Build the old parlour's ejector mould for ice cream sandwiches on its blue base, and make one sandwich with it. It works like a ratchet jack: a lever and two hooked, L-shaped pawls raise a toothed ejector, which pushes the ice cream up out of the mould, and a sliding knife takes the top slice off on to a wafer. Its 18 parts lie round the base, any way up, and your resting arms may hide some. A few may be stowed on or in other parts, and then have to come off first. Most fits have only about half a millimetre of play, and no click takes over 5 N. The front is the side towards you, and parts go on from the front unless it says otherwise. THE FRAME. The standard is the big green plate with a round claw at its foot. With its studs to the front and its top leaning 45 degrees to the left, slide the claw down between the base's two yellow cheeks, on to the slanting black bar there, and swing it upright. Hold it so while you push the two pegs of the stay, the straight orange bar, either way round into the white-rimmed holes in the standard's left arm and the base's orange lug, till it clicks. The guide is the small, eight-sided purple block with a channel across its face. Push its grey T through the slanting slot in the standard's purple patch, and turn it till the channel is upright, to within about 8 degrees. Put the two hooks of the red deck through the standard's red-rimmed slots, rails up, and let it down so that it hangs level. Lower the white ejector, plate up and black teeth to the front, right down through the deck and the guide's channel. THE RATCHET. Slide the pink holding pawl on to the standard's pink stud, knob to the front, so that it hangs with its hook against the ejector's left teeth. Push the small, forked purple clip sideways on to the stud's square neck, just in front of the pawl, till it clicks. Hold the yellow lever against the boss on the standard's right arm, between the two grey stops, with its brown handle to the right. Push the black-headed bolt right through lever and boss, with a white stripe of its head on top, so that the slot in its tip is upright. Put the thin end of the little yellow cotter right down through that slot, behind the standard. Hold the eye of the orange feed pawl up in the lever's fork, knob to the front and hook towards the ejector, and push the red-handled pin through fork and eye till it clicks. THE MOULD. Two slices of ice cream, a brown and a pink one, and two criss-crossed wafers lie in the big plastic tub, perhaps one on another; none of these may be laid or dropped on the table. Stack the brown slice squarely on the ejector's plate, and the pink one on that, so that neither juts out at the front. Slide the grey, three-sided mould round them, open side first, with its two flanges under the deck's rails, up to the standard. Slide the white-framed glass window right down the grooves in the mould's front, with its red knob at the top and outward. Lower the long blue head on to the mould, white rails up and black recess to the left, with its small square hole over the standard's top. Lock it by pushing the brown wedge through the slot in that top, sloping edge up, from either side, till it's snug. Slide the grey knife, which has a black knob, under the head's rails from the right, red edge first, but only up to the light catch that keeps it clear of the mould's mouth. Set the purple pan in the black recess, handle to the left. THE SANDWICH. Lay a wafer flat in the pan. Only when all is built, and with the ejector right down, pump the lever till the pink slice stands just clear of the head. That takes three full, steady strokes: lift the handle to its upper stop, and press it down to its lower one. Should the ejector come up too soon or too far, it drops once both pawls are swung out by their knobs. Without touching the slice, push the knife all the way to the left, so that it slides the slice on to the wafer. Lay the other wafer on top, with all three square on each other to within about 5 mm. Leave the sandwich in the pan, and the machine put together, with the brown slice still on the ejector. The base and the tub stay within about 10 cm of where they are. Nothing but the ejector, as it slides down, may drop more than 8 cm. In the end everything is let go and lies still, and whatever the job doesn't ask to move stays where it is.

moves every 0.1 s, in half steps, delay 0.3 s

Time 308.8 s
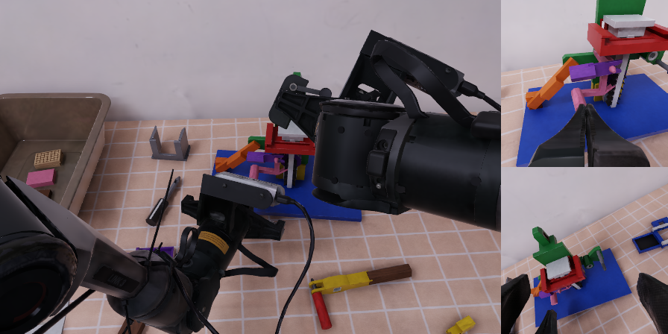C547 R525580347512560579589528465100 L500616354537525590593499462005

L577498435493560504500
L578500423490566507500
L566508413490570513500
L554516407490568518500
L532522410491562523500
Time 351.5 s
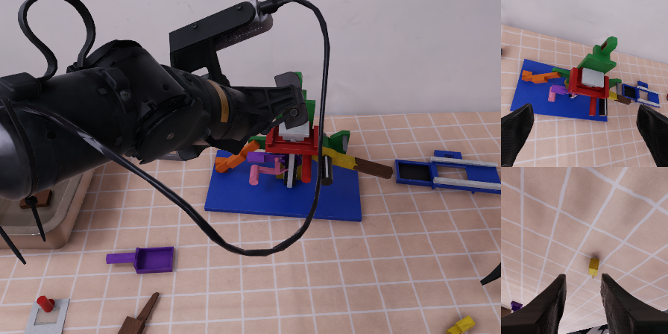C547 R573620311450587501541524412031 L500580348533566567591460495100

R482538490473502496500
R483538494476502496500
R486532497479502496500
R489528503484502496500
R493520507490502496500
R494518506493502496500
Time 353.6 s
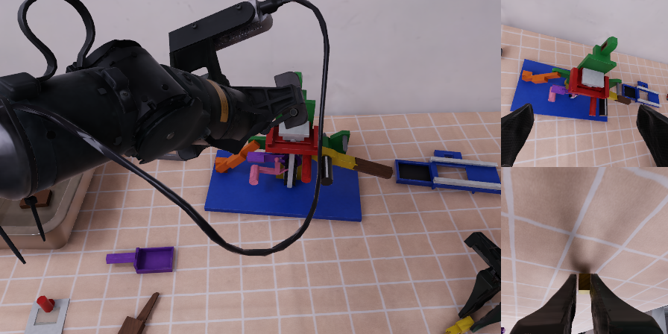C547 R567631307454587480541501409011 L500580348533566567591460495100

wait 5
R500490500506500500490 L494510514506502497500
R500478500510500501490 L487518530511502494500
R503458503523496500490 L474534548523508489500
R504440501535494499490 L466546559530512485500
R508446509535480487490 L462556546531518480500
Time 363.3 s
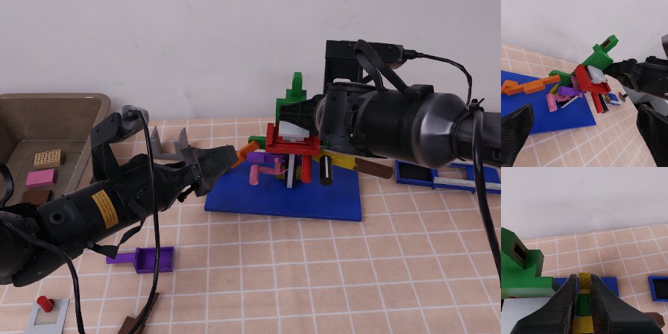C547 R527598372507564576599502489011 L485595347570522567561433458100

hold
hold
R500502500
R500504500
R500506500
R500508500
R500506500
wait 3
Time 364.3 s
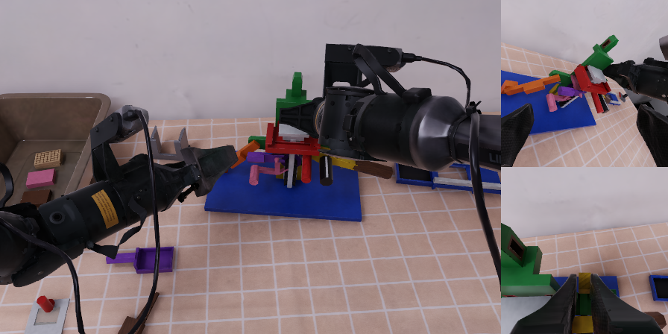C547 R527599372507564576599502489011 L485595347570522567561433458100

hold
R500500500500500500514
R500500500500500500507
hold
hold
R499490490
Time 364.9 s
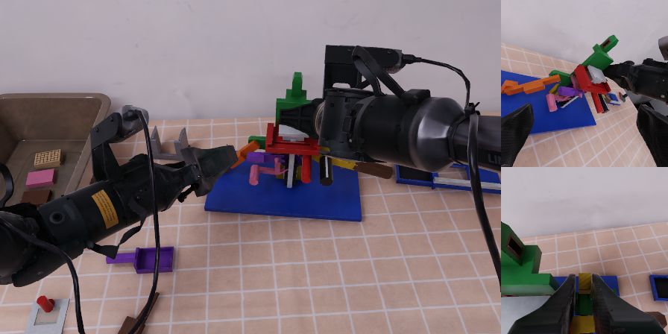C547 R527600372507564576599502489016 L485595347570522567561433458100

R499482479
R497464458
R493442439
R497448452
R503468472
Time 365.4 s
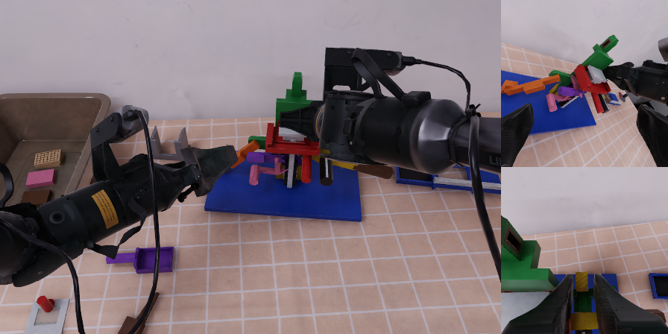C547 R527600370507565576599501490018 L485595347570522567561433458100

R506486489
R510494493
R509492494
R509492494
R507492496
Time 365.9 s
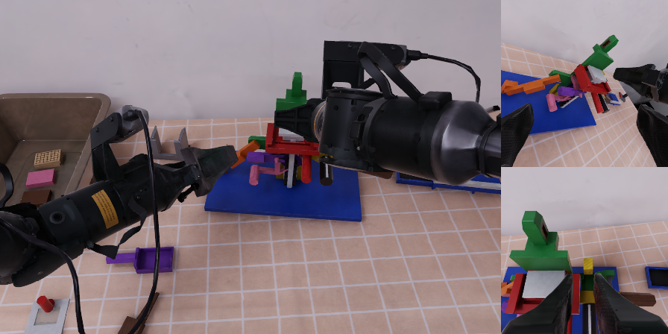C547 R525593364505564577600502491018 L485595347570522567561433458100

R504494499
hold
hold
hold
R510502501500502500512
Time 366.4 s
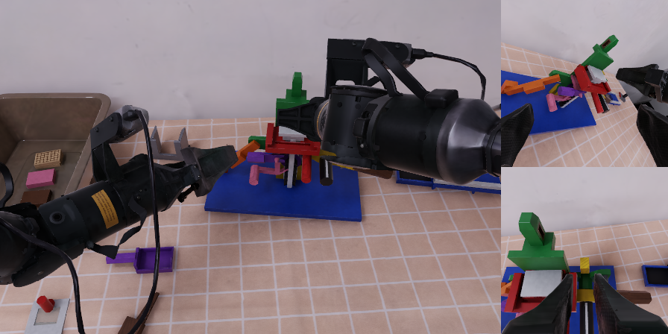C547 R526593363506564576599502490018 L485595347570522567561433458100

R518502502497504500512
R542506503494508500507
R565508503494512500500
R591512501493518499500
R605514498492520500500
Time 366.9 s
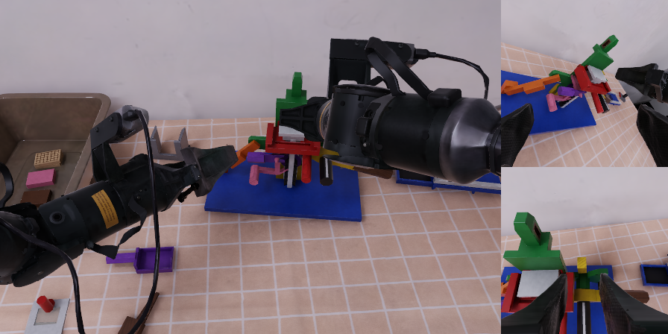C547 R527593363507565576599502489029 L485595347570522567561433458100

R623516491489524500500
R636518484487528501500
R646520471486530503500
R649522463486532503500
R647524450484532504500
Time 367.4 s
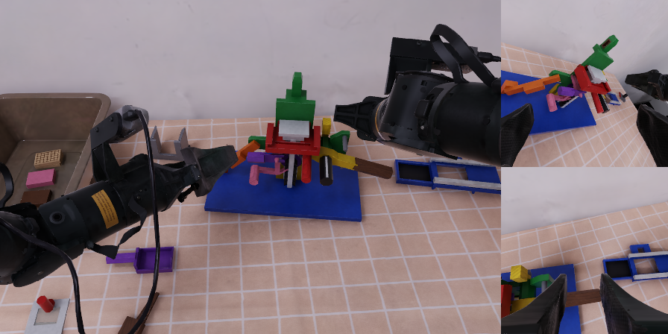C547 R549595362519569570597500474029 L485595347570522567561433458100

R646524440484532504500
R639526427484534507500
R633526422486534508500
R625528410487536510500
R617530402487536510500
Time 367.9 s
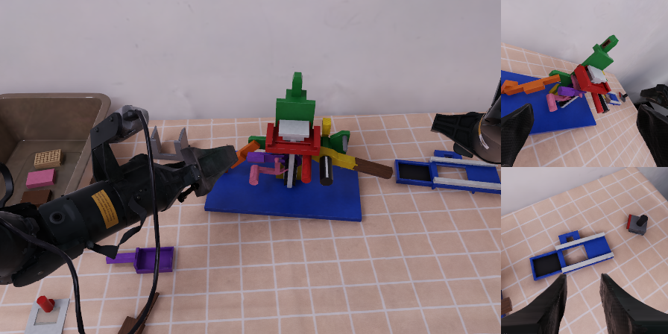C547 R581599352533577555587497451029 L485595347570522567561433458100

R607532392489536511500
R598534386490538513500
R586534376491540514500
R574536370493540516500
R560538365494542517500
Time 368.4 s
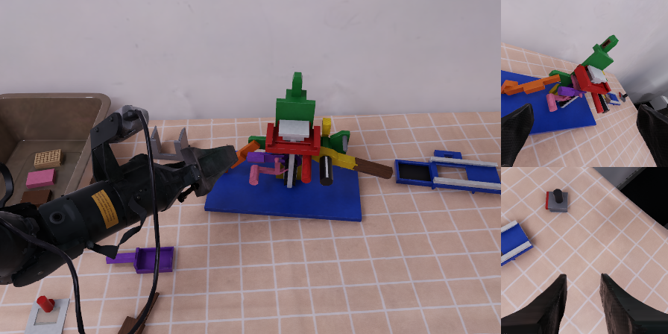C547 R607604331541584536571495429029 L485595347570522567561433458100

R548542360494542517500
R529542364497542517500
R516542369498542516500
R502540383501540516500
R494540391501538516500
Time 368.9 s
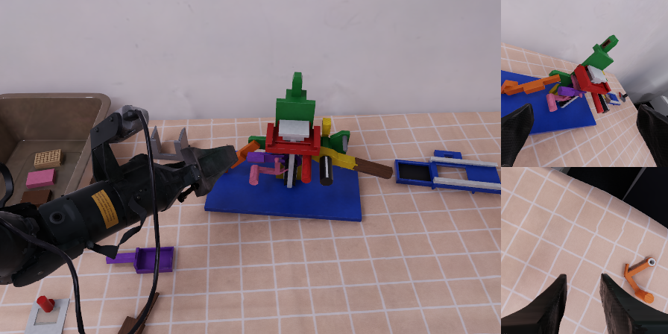C547 R621611301540590516545496411029 L485595347570522567561433458100

R492526435503524511500
R496514473503512506500
hold
R503502506
R503502506
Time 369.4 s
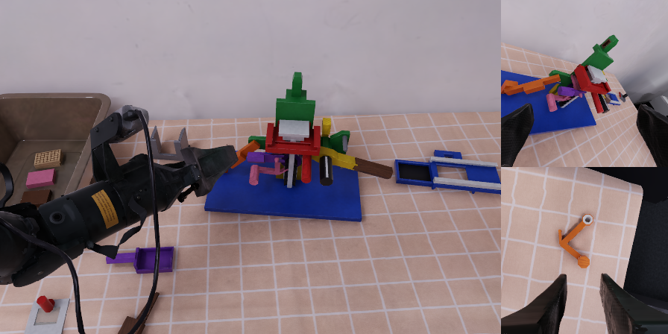C547 R621619278533594505521498402029 L485595347570522567561433458100

R503500506
R501502504
hold
hold
hold
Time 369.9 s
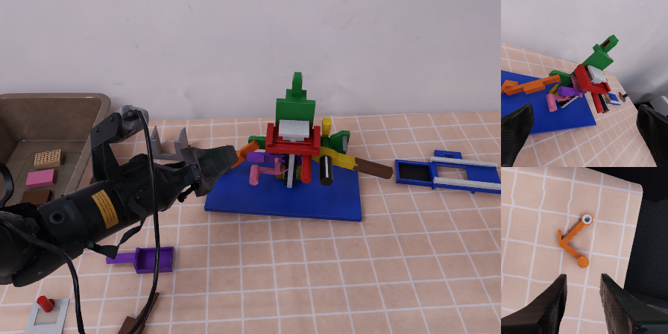C547 R621619278533594506521499402029 L485595347570522567561433458100

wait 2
R506516500
R513530501
R517538503
R517536503
R516530502
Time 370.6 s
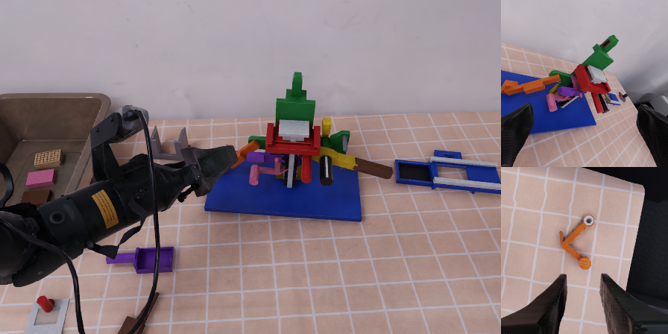C547 R622620278534594507520500402029 L485595347570522567561433458100

R514524503
R510516501
R508514500
R508514500
R508516500
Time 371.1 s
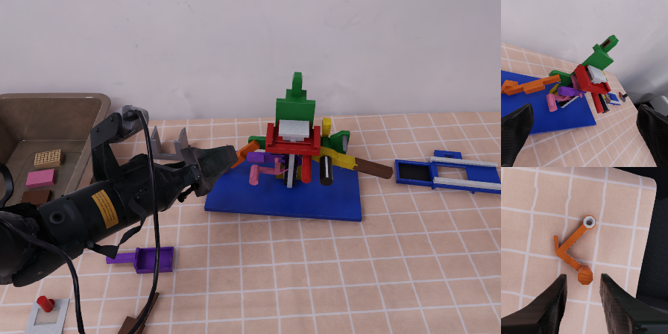C547 R624627279533594507519500402029 L485595347570522567561433458100

R508518500
R506514500
R504508499
R503504497
hold
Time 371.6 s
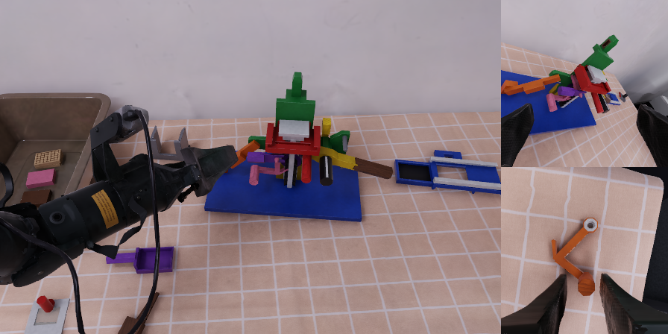C547 R625630279533594507519500402029 L485595347570522567561433458100

hold
R501502499499498499477
R501502499500498500477
R500500500500500500490
R500500500500500500495
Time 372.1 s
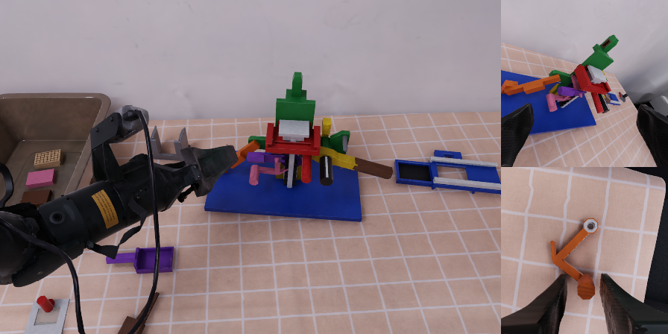C547 R625630279533594507520500402024 L485595347570522567561433458100

R500500500500500500494
R500500500500500500494
hold
hold
hold
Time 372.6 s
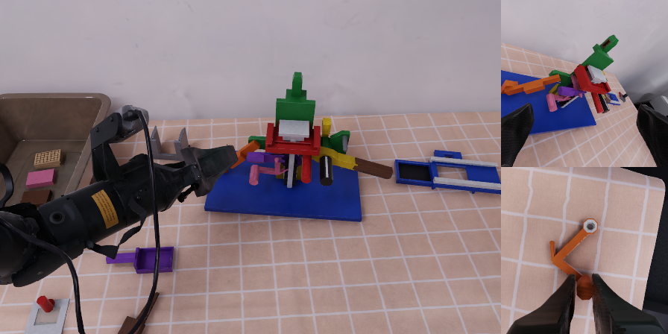C547 R626631279534594507520500402013 L485595347570522567561433458100

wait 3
R500488500
R501478499
R506452509500494497490
R510428521501490493490
R515422552504470484490
R517428576507454479490
R513438608510436473490
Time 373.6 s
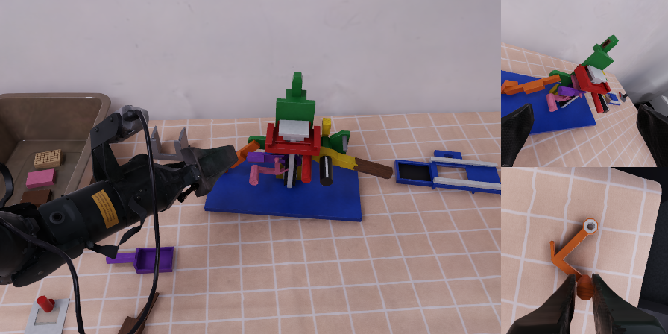C547 R626627279534594507522499402013 L485595347570522567561433458100

R509442629513426468490
R495444646516420465490
R482448650517418463490
R461448648517416466490
R447448648519416468490
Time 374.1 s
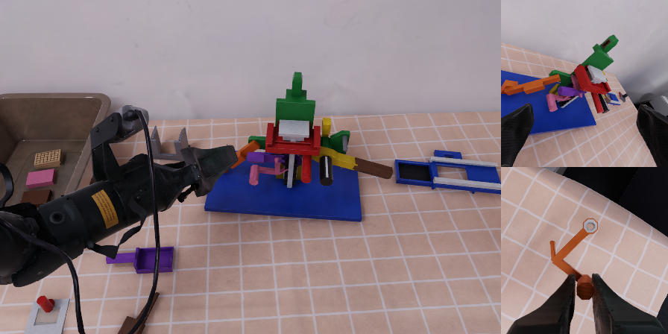C547 R627616296541588524555498416013 L485595347570522567561433458100

R427446642519416468490
R413446637520416469490
R395446627521416470490
R380448618523414472490
R366448604524416473490
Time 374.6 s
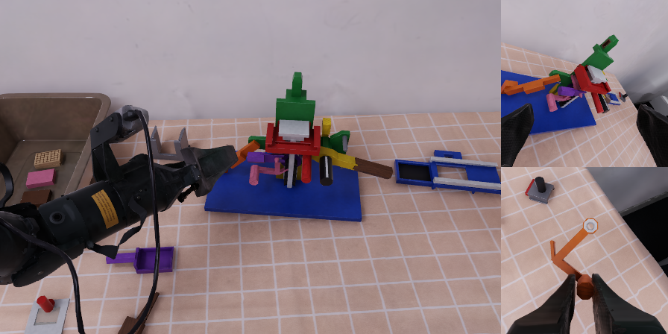C547 R618609324534576555590489459013 L485595347570522567561433458100

R357448594526416475490
R347450575527418476490
R341452564527418479490
R334454546528420480490
R332454532528420483490
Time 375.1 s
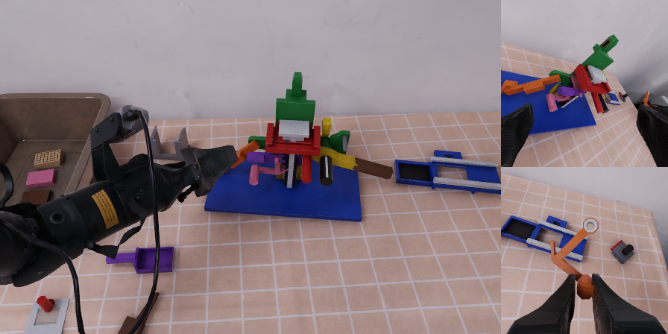C547 R593602345507564577596475513013 L485595347570522567561433458100

R330456513528420486490
R329458500528422489490
R329462481528422489490
R332462469530422490490
R338464452530422493490
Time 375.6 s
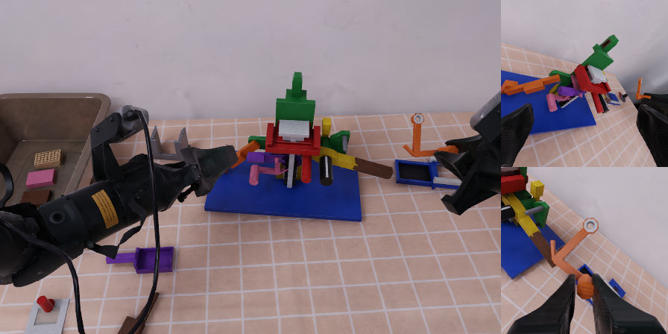C547 R559597351468553579572459556013 L485595347570522567561433458100

R341466441528424495490
R348468423528424497490 L509470492507504499460
R353470414527424499490 L517440483513508499460
R403474439518448502490 L534428444511518503460
R449478469513472501490 L550426408508528509460
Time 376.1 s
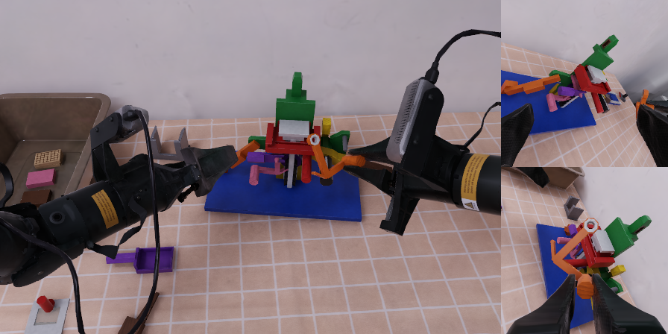C547 R526593342432544559532445577013 L485595347570522567561433458093

R483482494507490504490 L550474372494534520466
R493484504506496503490 L543524350481536530484
R493484504506498503490 L525538394484524524500
R496482504506498503490 L510526445491512514500
R497486503 L502508482497504506500
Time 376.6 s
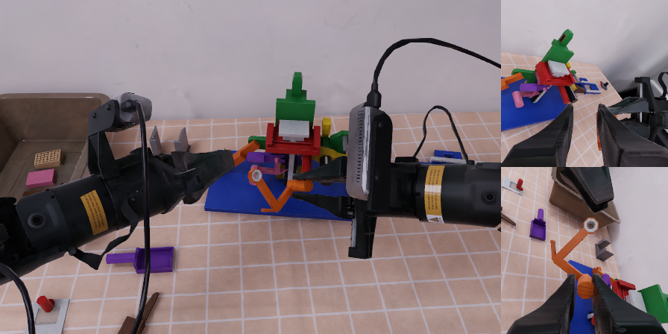C547 R511592333419541541509439579013 L492583332579523557557438446021

R496488501 L501500493
R499492501 L501498496
R500496500 L501498496
L500498497
hold
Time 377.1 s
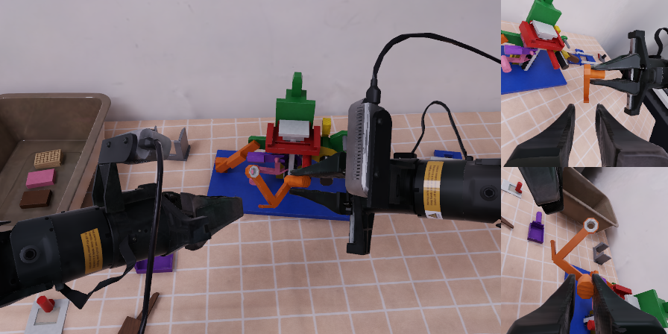C547 R511590333418539541509437577013 L494587322580533549558440446020

hold
hold
L514506506
L525512514500498500500
L532514521
L530512527
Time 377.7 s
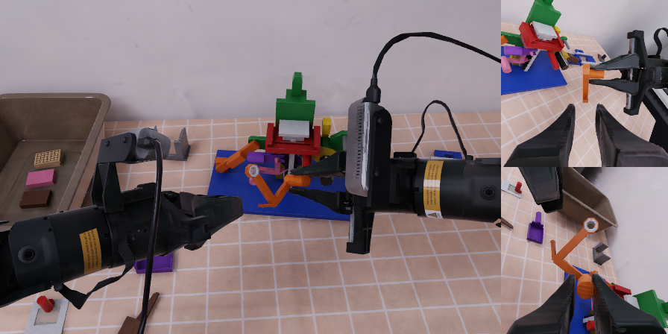C547 R511590333418539541509437577013 L494587322580533549558440445020

L527508527
L521506524
L514502520
L511500517
L514502517
